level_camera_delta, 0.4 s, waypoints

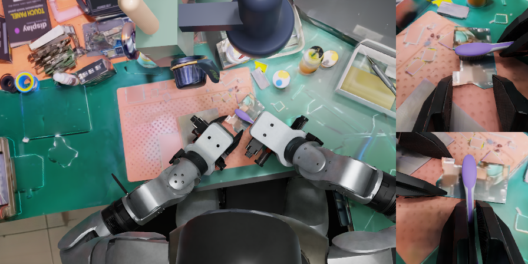R 5 847 37, -58 69 43, 58 -2 81, 7. L -41 853 37, 54 59 60, 73 2 -68, 35. Camera 865, -13 99 3, 99 13 0

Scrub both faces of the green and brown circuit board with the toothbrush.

R508501504497496501493 L500500500500500500465
